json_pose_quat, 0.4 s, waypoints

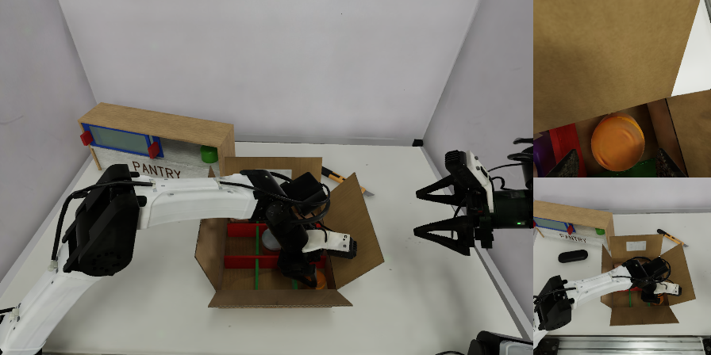R 190 -279 274, 30 85 -42, -94 33 0, 85. L 201 -121 70, -13 -48 -87, -97 22 2, 60. Camera -183 -18 678, 74 0 -67, 2 -100 2
{"right": {"position": [0.190, -0.279, 0.274], "rotation": [0.441, -0.487, 0.688, 0.309], "gripper": 0.085}, "left": {"position": [0.201, -0.121, 0.070], "rotation": [0.208, 0.604, -0.754, 0.152], "gripper": 0.060}}

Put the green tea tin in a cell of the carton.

{"right": {"position": [0.190, -0.278, 0.275], "rotation": [0.437, -0.488, 0.689, 0.310], "gripper": 0.086}, "left": {"position": [0.232, -0.123, 0.128], "rotation": [0.209, 0.616, -0.726, 0.223], "gripper": 0.065}}
